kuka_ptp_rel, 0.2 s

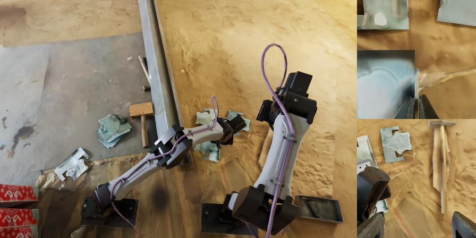R joints -22 75 85 -72 0 0, 276 -343 400, 45 -19 -88, -38 -92 1, 54. L joints -56 160 133 -46 -13 -49, 361 -226 53, 34 -10 -94, -9 -99 7, 3. Camera -134 -44 1023, 53 3 -85, 5 -100 0

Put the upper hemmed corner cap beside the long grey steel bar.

R: GRIP(55.2)
L: PTP_REL {A1 0.05, A2 2.64, A3 2.22, A4 -0.35, A5 0.11, A6 -0.30}
L: GRIP(0.0)
